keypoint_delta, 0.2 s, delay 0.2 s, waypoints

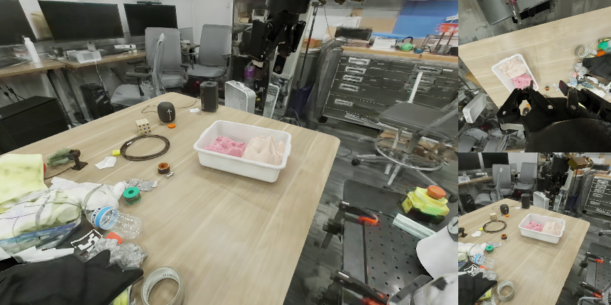R 86 118 457, -12 99 11, -70 -1 -71, 69. Camera 545, 1 58 81, 100 -2 0

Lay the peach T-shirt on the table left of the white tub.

R515540554522502489492501512
